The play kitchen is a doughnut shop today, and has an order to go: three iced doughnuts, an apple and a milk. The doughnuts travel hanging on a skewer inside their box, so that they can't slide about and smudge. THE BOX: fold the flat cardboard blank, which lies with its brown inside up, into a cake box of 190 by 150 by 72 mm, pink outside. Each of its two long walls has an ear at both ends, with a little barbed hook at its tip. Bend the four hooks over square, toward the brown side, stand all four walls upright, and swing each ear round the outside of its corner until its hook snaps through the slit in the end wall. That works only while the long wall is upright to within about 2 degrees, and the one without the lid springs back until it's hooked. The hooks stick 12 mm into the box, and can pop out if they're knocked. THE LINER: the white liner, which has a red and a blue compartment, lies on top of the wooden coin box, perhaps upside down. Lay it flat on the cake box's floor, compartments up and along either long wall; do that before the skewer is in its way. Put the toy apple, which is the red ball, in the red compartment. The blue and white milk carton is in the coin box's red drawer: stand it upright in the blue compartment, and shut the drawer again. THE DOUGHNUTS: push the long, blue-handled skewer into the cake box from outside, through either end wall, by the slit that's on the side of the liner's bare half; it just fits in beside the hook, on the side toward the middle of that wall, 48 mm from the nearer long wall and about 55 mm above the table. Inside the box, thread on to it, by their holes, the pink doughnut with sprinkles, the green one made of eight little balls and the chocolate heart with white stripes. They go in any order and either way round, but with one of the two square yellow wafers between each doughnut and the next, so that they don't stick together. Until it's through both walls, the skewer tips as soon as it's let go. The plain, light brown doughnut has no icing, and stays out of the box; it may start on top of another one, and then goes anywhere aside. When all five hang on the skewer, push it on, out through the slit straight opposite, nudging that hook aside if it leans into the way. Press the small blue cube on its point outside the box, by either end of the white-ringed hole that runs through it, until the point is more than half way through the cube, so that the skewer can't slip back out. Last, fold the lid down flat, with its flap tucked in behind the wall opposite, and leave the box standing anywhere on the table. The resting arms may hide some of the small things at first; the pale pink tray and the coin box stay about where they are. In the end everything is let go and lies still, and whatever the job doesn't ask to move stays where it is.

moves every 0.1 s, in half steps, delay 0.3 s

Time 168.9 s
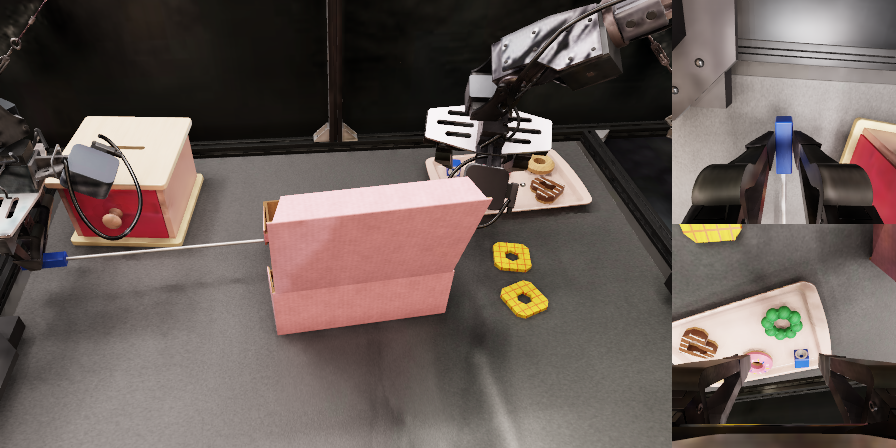C543 R547617404509590543598500481062 L414618359500600500484500599014

L514500501
L516500502
L517500504
L517500504
L517500504
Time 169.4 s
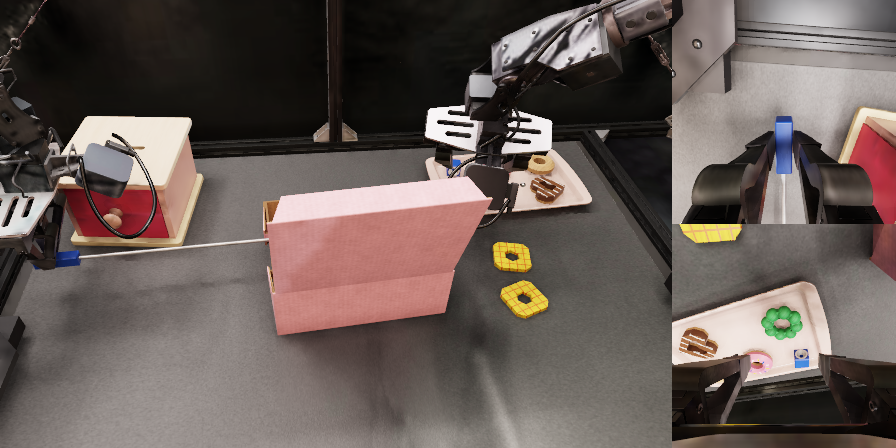C543 R547617404509590543598500481062 L417618359500600500484500599014

L510500502
L504500501
hold
hold
R519504523 L516498502
